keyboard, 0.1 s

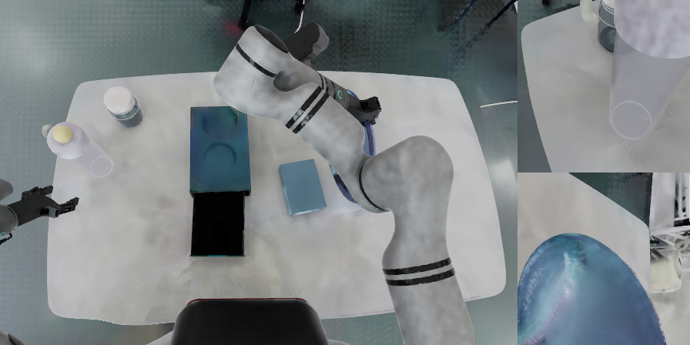R 244 539 274, 71 69 14, 68 -73 13, 7. L -412 763 167, 24 83 51, 92 -2 -40, 64. Camera 853, 7 95 29, 100 -7 0

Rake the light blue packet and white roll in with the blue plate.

R> x7
